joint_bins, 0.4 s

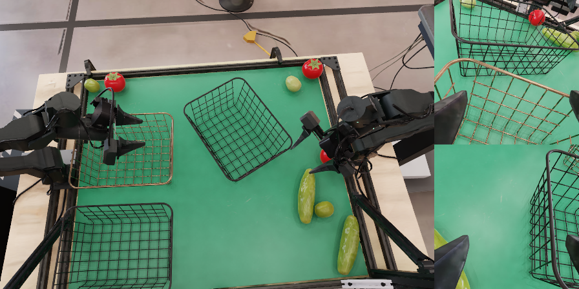R joints 4 31 32 -43 -12 -30, -52 -252 158, -26 71 -66, 80 54 26, 76. L joints 21 41 23 -9 17 -10, 52 182 174, 3 -91 -42, -94 -17 29, 80. Camera -278 -10 867, 37 -2 -93, -8 -100 -1

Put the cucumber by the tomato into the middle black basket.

164 149 148 103 144 130 222 150 200 182 104 147 141 185
